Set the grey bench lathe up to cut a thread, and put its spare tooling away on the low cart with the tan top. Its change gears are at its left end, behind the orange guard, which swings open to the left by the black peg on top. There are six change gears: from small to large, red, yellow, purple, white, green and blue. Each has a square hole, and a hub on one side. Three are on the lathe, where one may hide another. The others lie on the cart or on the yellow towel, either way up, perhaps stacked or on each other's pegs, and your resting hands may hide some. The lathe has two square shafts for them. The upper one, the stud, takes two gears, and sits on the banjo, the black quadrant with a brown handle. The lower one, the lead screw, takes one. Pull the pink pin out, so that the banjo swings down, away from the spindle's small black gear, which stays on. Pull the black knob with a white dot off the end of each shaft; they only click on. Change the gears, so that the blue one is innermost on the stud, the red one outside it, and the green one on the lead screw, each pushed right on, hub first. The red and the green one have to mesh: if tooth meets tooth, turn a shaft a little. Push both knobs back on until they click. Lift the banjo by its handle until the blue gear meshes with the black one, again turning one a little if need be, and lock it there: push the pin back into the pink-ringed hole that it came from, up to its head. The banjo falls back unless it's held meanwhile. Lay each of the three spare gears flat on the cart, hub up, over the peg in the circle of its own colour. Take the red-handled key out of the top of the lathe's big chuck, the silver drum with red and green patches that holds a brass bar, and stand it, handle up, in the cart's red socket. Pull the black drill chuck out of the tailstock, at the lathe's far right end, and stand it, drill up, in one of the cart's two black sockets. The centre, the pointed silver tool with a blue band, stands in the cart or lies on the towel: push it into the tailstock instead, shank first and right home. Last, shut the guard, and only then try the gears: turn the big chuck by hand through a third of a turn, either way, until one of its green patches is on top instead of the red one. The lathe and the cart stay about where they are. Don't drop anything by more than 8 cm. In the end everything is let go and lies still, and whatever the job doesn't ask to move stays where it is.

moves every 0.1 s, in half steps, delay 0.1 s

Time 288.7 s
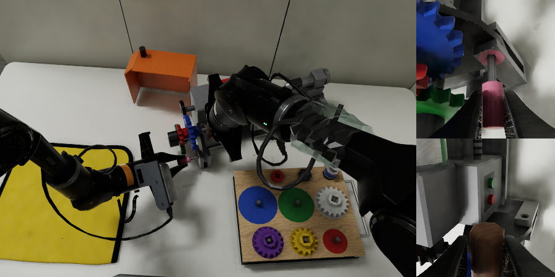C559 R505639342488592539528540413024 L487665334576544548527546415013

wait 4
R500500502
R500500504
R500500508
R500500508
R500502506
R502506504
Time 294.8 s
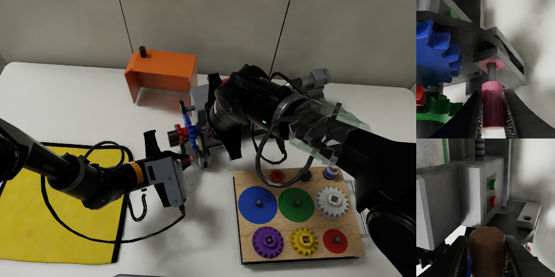C559 R505640343488592539528540413024 L489665334567554551527546415013

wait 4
L504498500
L506498502
L510496502
L516494501502502498490
L514494501
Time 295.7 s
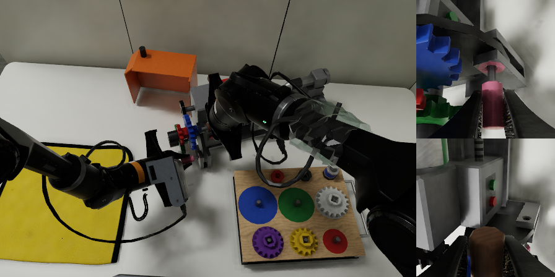C559 R505640342488592538528540413024 L489665334567554551527546415013

L516492501502502496490
L520492501502504494490
L520490501502504494490
L524488501502504492490
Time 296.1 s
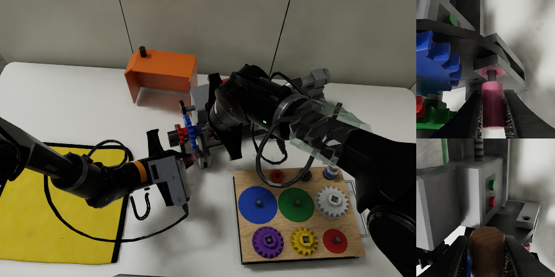C559 R505640342489592538528540413024 L490665334567554551527546415013

L528486501504504492490
L528486501504504492490
L530484501504504492490
L532482498504506490490
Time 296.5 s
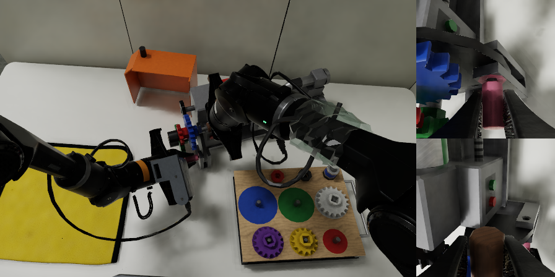C559 R505640342489592538528540413024 L491665335568554550527545415013

L528482499504504490490
L528482499504504490490
L530480499506506490490
L530480499506506490490
L528480499504506492490
L528480499504506490490
L528482499504506490490
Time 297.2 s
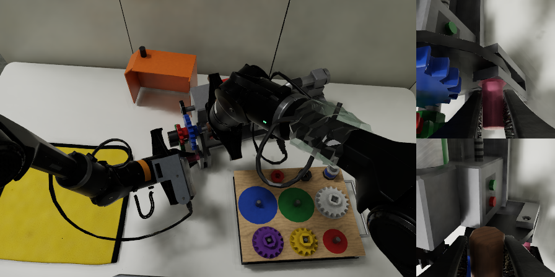C559 R505640342489592538528540413024 L492665335568554550527545415013

L528480499506506492490
L530480499506506492490
L530480499506506492490
L528480499506506492490
R500500500500500500516 L516490499504504496490
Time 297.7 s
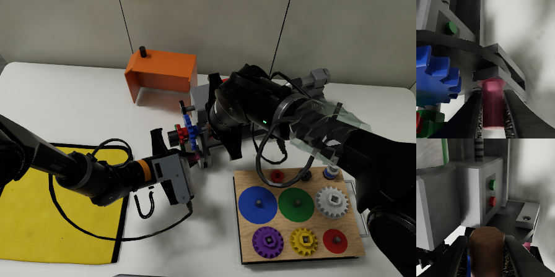C559 R505640342489592538528540413024 L492665335568554550528544415013

R500500500500500500516 L504498500500500500490
R502490494500500500508 L506498500502500498514
R504482490 L508496500502502498510
R503460480498498502500 L500492494500502498506
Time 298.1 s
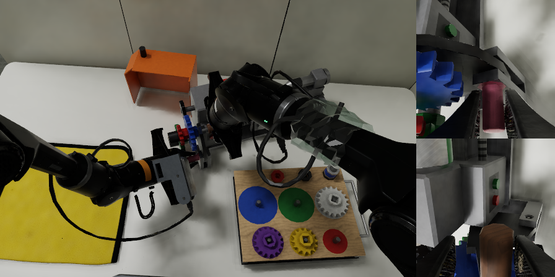C559 R505639343488591539528541413039 L493664335568554550528545415015

R501440470 L468504500496494504500
R461428480507484518500 L437504489490490506500
R423426490514472531500 L417498478488488509500
R393420513528464545500 L421480476482488509500
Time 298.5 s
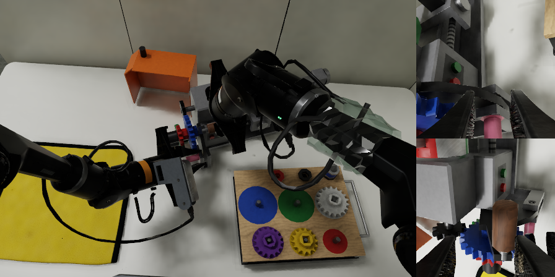C559 R505629341485590541528544414039 L497657332574547548524548416022

R377408530539462554500 L431464481476490507500
R392388545551470554500 L434446501474482509500
R409372555557478553500 L431436517473476515500
R443362565562494547500 L400438545475454517500
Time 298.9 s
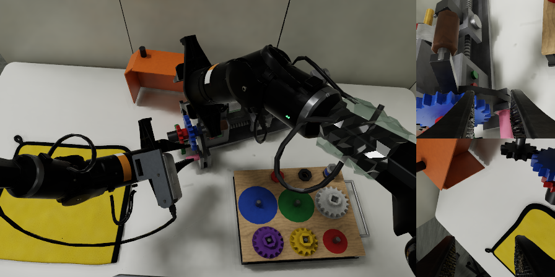C559 R486613346450569552526569433039 L491641327575547546525545414022

R469356570564504543500 L375440570479436519500
R508358576562520535500 L346464578473422515500
R536362576560530531500 L328484577465414512500
R568374575555542523500 L320508553454410504500
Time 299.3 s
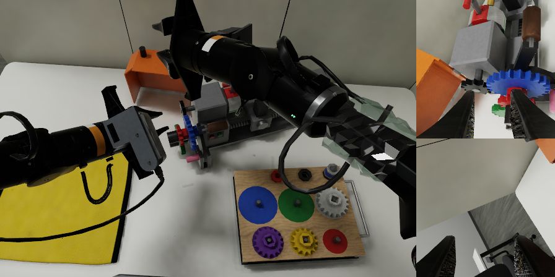C559 R479593356439539569509590457039 L479625335562551560540544420022

R590384572551550518500 L321520531448410499500
R615412564540560508500 L334528498443414491500
R633438558528566501500 L347530475441418487500
R633484550514564491500 L375530452439428481500
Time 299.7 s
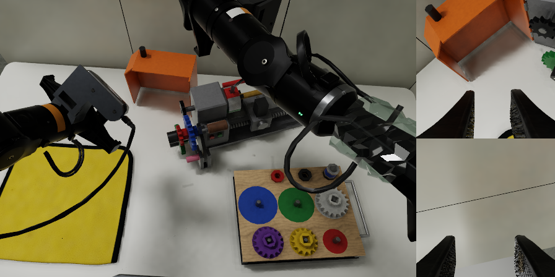C559 R493572369459506591489599488039 L453620341533563570575528440022

R624522544501560486500 L397530437439436477500
R600574539489550481500 L429532439449452480500
R578620540477544475500 L451532448457466484500
R562658537469536472500 L468532466470478491500
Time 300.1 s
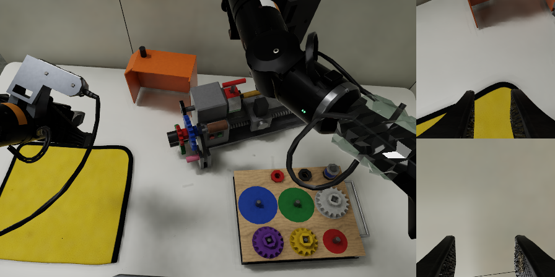C559 R512572376490503599492600496039 L441619334522574563591507460022

R558676531462532470500 L475532477476484495500
R561676521460532468500 L477532485480488499500
R567672511460532466500 L477532487482488501500
R572670498460530464500 L477532487482488501500
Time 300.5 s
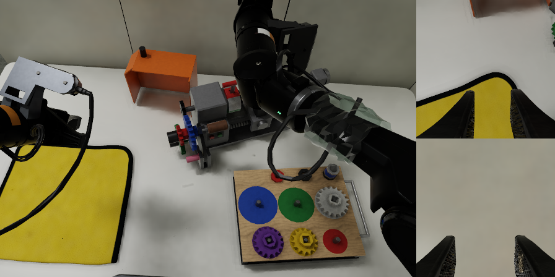C559 R521596380509521597504598479039 L440619333522576561593502463022

R576670488458528464500 L477532487482490501500
R577666478456528464500 L477532487482490501500
R579662470454528462500 L477532487482490501500
R580652458454528462500 L479532487482490501500
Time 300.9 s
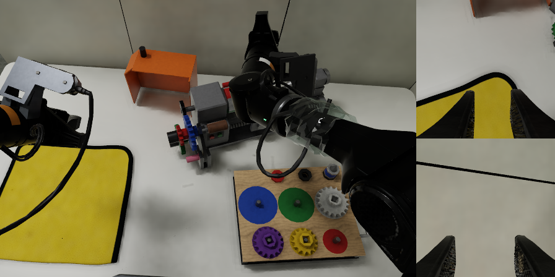C559 R533620379529536589516589458039 L440619333522576561593502463022

R580644450454526462500 L479532487482488501500
R566614455462520470500 L479532487482488501500
R550586461469514477500 L477532487482490501500
R531554474479508485500 L477532487482490501500
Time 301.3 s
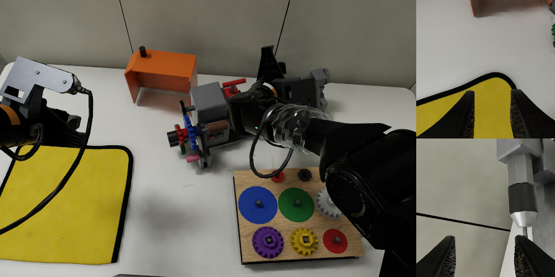C559 R543638373546546576523576439039 L440619333522576561593501464022

R519536483486504491500 L477532487482490503500
R513528487490502492500 L479532487482490503500
R511526487492502492500 L479532487482490501500
R511526487492502492500 L477532487482490501500
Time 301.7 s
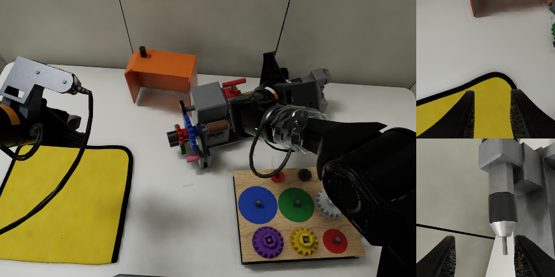C559 R545640372549548573524573436039 L440619333522576561593501464022

R511526487492502494500 L477532487482490503500
R509526488492502494500 L479532487482490503500
R509526490492502494500 L477532487482490501500
R509524490492502494500 L477532487482490501500
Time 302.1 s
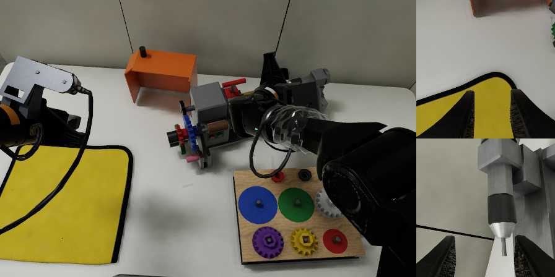C559 R545640371549548573524573436039 L440618333522576560593501464022

R509524490492502494500 L477532487484490503500
R509524490492502494500 L479532487482490501500
R509524490492502494500 L477532487482490501500
R509524490492502494500 L477532487482490501500
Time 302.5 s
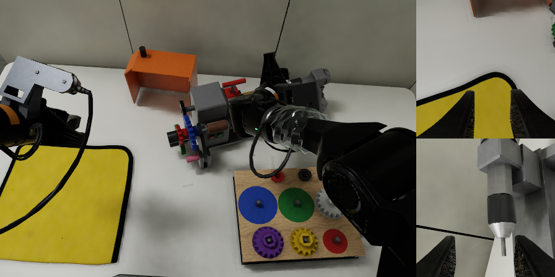C559 R546640371549548573524573436039 L440618333522576561593501464022

R508522492494502494500 L479532487482490503500
R506514494496500496500 L479532487482490501500
R504508496 L479532487482490501500
R502504498 L479534487482490501500
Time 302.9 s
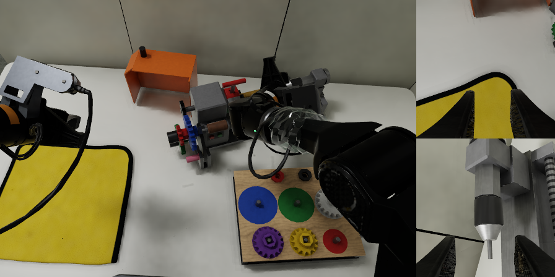C559 R546643370551549571525571434039 L440618333522576561593501464022

L479534487482490501500
L479534487482490501500
L479532487482490503500
L479532487482490501500
L477534487482490503500
L479534487482490501500
L477534487484490503500
L477534487482490503500
R504502506 L477534487482490503500
R509508512 L479534487482490501500
R517516523500498500500 L479534487482490501500
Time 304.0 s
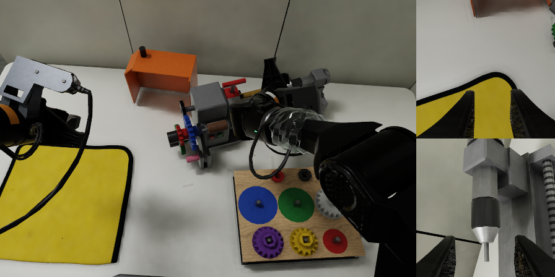C559 R547643370551549571526570433039 L440618333522576561593501464022

R518522531498496500500 L477534487482490503500
R516518533 L477534487482490503500
R512512531 L477534487482490503500
R507508528 L479534487482490501500
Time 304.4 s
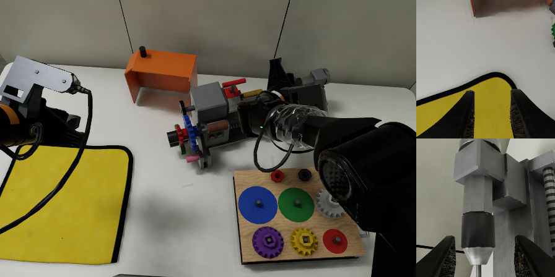C559 R551647374551549570526569432039 L440618333522576561593501464022

R505506526 L479534487482490501500
R503506522 L477534487482490503500
R501504520 L477534487482490503500
R501504520 L477534487482490503500
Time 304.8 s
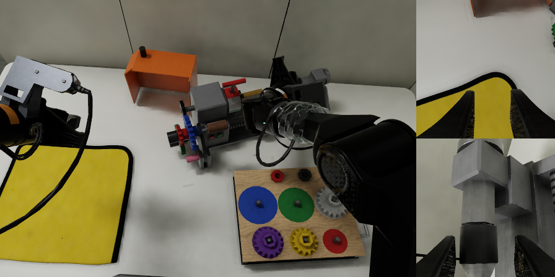C559 R553649376551550570526569432039 L440618333522576561593501464022

R503504520 L479534487482490501500
R501502516 L479534487482490501500
R497498512 L479534487482490503500
R494496510 L477534487482490503500
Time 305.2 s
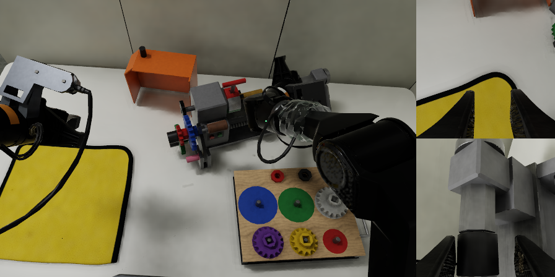C559 R555651378551550570526569432039 L440618333522576561593501464022

R492494508 L477534487482490503500
R494496508 L479532487482490501500
R494496506 L479534487482490501500
R494496506 L479534487482490503500
R494496506 L477534487482490503500
R494496506 L477534487484490503500
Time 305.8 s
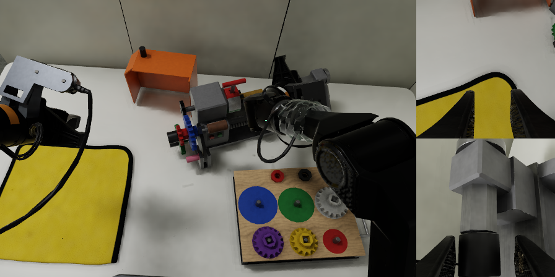C559 R555650379551550570526569432039 L440618333522576561593501464022

R494496506 L479534487482490503500
R494496506 L479534487482490501500
R496496504 L479534487482490501500
L479534487482492503500
